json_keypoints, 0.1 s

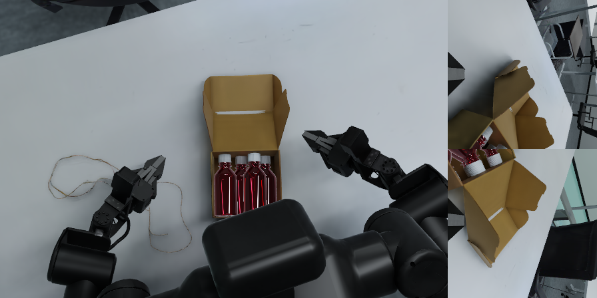R 266 -209 141, 65 55 -52, 63 -77 -3, 0. L 307 137 124, 54 -67 -51, -77 -64 3, 0. Camera 101 43 1382, 16 -4 -99, -28 -96 0
{"right": {"points": [187.9, -275.0, 203.2, 259.9, -201.1, 141.0, 272.5, -216.6, 140.5]}, "left": {"points": [242.3, 217.6, 184.9, 299.4, 130.4, 124.4, 314.7, 143.3, 123.8]}}

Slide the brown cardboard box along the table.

{"right": {"points": [176.2, -277.2, 178.2, 238.7, -194.0, 117.5, 253.1, -207.9, 116.6]}, "left": {"points": [245.6, 208.9, 164.0, 288.2, 113.4, 104.3, 305.4, 123.6, 103.5]}}
